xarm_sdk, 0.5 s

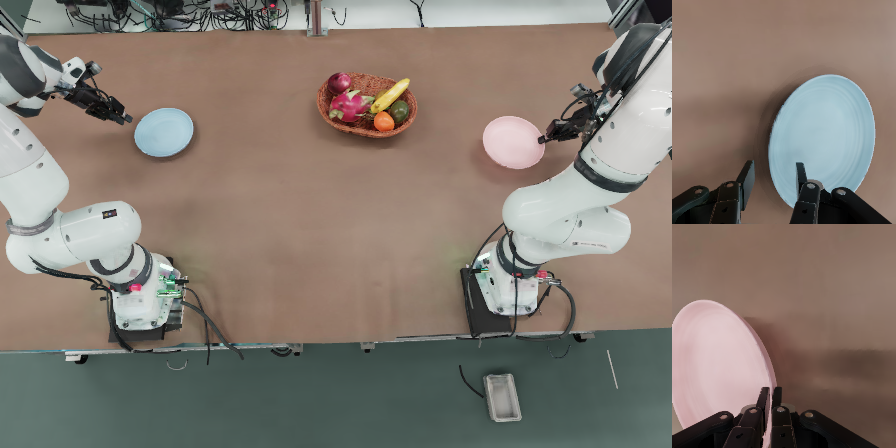R 392 -721 83, 5 51 -86, -1 -86 -51, 4. L 520 653 77, -3 -49 -87, -12 -86 49, 37. Camera -301 -8 1137, 37 -2 -93, -4 -100 1
right.set_servo_cartesian([392.1, -721.2, 82.6, -149.1, -2.1, -1.6])
right.set_gripper_position(39)
left.set_servo_cartesian([520.2, 653.5, 77.2, 150.4, -2.1, -6.5])
left.set_gripper_position(374)

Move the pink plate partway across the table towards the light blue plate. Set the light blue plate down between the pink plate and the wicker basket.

right.set_servo_cartesian([391.1, -720.7, 82.3, -148.9, -1.9, -1.7])
right.set_gripper_position(0)
left.set_servo_cartesian([522.7, 659.5, 73.7, 150.9, 0.1, -8.5])
left.set_gripper_position(372)
